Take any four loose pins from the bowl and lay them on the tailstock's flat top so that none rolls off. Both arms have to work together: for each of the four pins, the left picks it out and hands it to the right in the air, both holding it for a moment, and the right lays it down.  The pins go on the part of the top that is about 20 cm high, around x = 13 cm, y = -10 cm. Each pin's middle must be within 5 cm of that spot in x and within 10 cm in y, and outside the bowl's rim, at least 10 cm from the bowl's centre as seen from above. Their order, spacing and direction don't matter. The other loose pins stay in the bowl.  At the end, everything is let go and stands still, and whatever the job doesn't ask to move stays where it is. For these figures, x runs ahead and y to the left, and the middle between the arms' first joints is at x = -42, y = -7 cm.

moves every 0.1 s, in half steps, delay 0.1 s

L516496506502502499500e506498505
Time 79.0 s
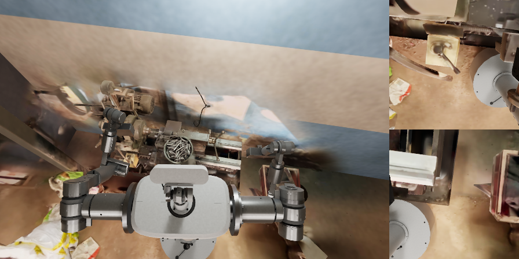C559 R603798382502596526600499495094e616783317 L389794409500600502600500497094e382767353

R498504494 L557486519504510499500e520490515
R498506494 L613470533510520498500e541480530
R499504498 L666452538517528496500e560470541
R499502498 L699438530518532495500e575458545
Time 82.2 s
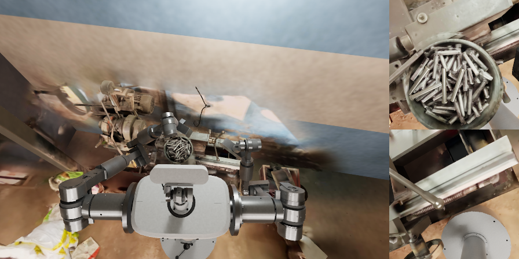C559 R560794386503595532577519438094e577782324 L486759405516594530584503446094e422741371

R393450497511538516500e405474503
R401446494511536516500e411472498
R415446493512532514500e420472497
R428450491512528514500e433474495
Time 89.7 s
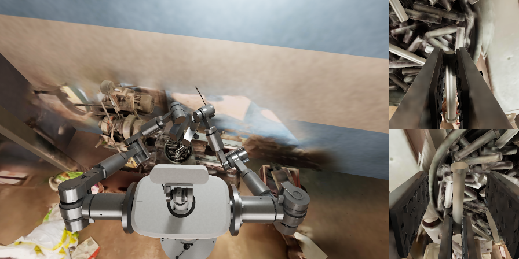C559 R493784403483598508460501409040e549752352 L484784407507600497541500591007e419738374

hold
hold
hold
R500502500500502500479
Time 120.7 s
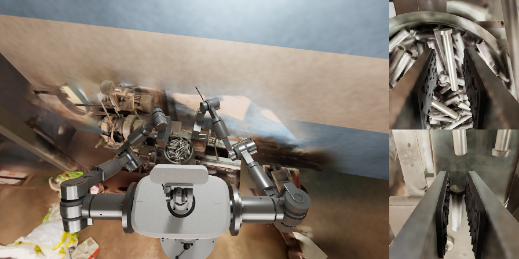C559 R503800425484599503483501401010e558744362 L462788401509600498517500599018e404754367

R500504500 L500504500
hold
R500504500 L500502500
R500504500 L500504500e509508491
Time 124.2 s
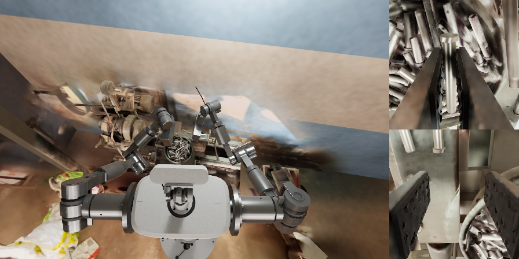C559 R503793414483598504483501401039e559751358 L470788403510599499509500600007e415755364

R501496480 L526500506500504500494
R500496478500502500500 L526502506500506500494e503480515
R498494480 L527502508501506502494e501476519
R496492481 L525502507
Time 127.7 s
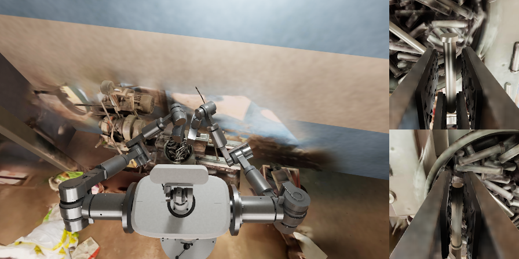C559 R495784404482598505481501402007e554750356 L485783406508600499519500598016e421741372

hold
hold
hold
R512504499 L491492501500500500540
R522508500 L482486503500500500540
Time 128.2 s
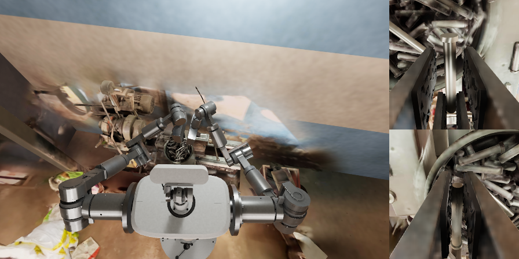C559 R495784404482598505481501402007e555750356 L485783406508600499519500598029e421741372

R525512504 L479486505500500500540
R523512508 L477486506500500500536
R517512515 L477486506500500500520
R514512520500498503494 L478486503
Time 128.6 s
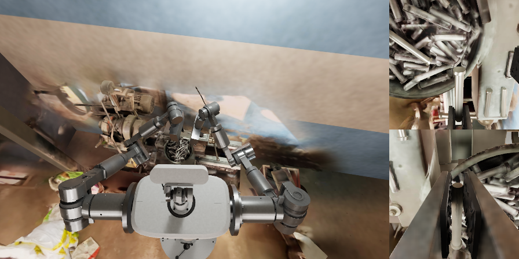C559 R500786405482598505480501402007e558752357 L481781406508600499519500598091e418740373

R510512522 L478484503
R509512523 L477484506
R506512523 L477486506
R507512524501498502494 L479486505e476490512
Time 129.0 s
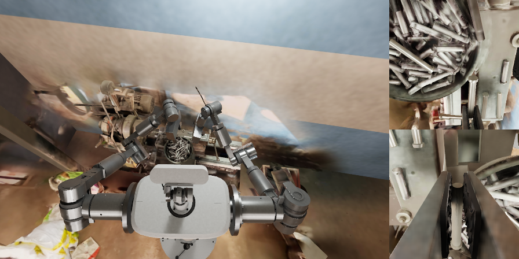C559 R502789410481598504482501402007e560752358 L476777407508600499518500598094e415739374

R507512524 L481486504e476488512
R508512521 L481488504
R504508512 L490494502
R502510510 L494496502
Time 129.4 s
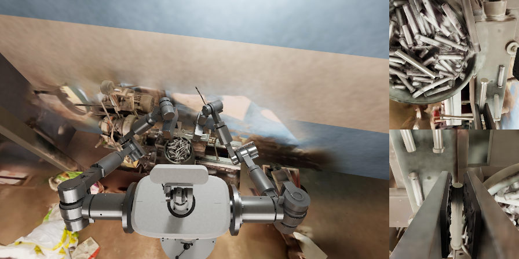C559 R503791414480598504482501402007e562751359 L472774408508600499519500598094e411738376

R504514512 L494496502
R502510510498498501494 L496496501
R503512508
R502514506
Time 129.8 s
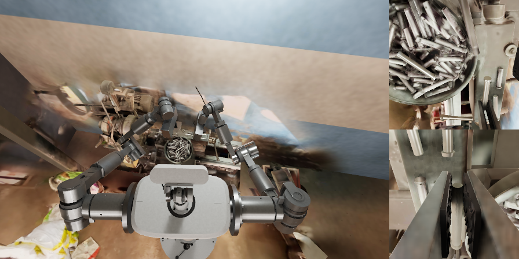C559 R504794417480598504483500401007e563751360 L471774408508600499519500598094e411737376

R501514504
R501510504
R501510502501498502494
R500512500
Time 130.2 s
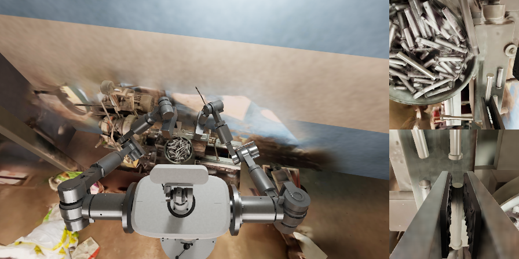C559 R504796418479598504483500401007e563751359 L471774408508600499519500598094e411737376

R503512500
R501510502
R500510500
R500508500
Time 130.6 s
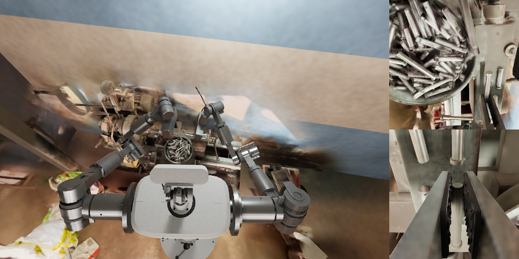C559 R504798418478598504484501401007e564752359 L471774408508600499519500598094e411737376

R500506500
R500506500
R500506500
R500506500
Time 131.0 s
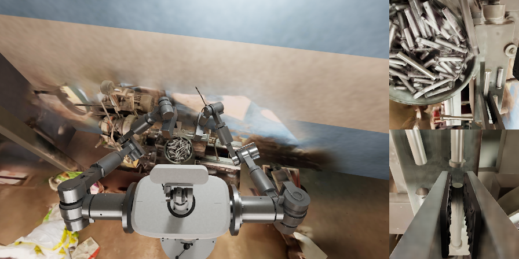C559 R504799418478598504484501401007e564753358 L471774408508600499519500598094e411737376

R500506500
R502506499
R502506499
R500504500 Le491496504
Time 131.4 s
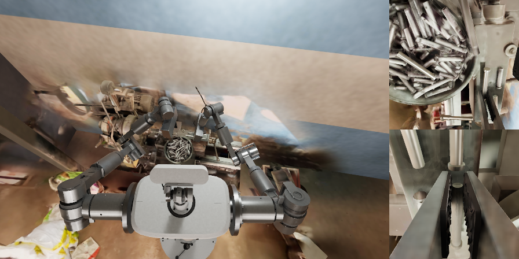C559 R504800418478598504484500401007e564753358 L471774408508600499519500598094e411737376

R500504500 Le491496504
R500504500
R500504500
R500504500
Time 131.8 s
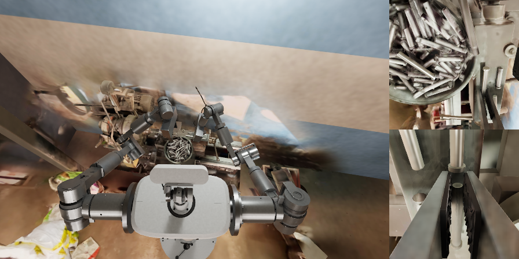C559 R504801418478598504484501401007e564754358 L471773408508600499519500598094e410737377

R500506500
R500506500
hold
hold
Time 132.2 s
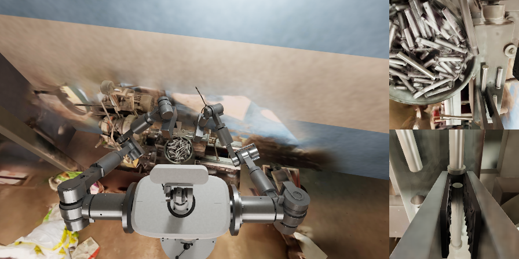C559 R504802418478597504484500401007e564754358 L471773408508600499519500598094e410737377

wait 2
R500502500
R500504500
R500502500500500500514
R500500500500500500511
hold
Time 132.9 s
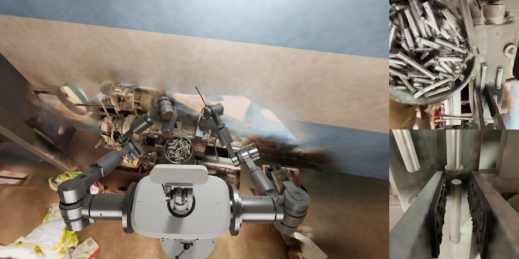C559 R504802418478597504484500401015e564754357 L471773408508600499519500598094e410737377

R500500500
hold
hold
hold
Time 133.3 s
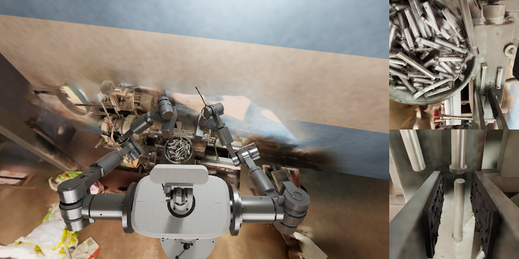C559 R504801418478597504484501401019e564753358 L471773408508600499519500598094e410737377

hold
R500492500
R500486500
R506480501
R510478500
R514478500
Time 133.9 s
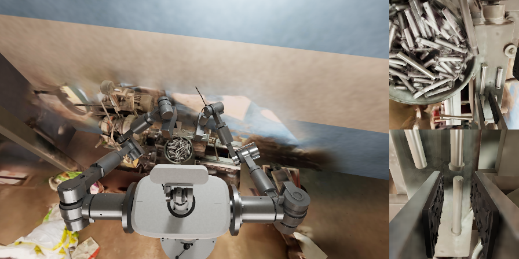C559 R505799418479598504484500401019e564753359 L471773408508600499519500598094e410737377

R520480501
R520482501501500502540
R520484501501500502540
R522484500500500500540
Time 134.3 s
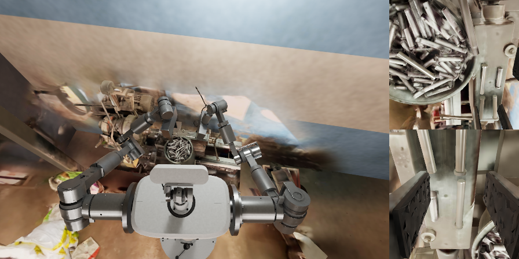C559 R508794418478597504484501401038e566752360 L471773408508600499519500598094e410737377

R520482501500500500536
R520482501500500500520
R522484500
R522484500
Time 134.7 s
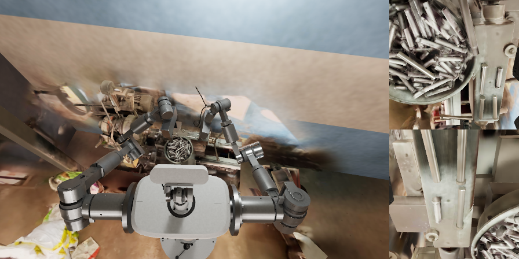C559 R513790418478598504484501401095e569752361 L471773408508600499519500598094e410737377

R520482501
R520482501e500500500
R520484501e499500498
R520484501
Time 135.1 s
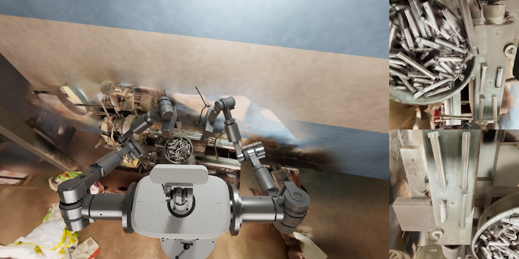C559 R518786418478597505484501401095e571751362 L471773408508600499519500598094e410737377

R520484501
R513490501
R503496500
hold
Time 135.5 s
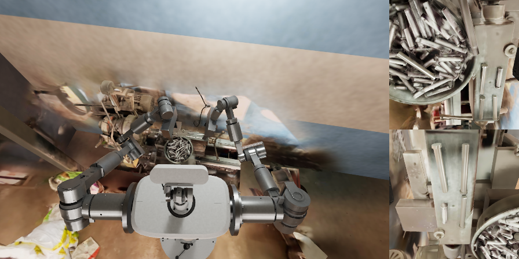C559 R521784418478598504484501401095e572751362 L471773408508600499519500598094e410737377

hold
hold
hold
hold
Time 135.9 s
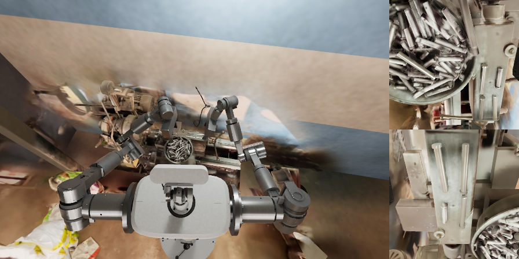C559 R521784418478598504484501401095e572751362 L471773408508600499519500598094e410737377

hold
hold
hold
hold
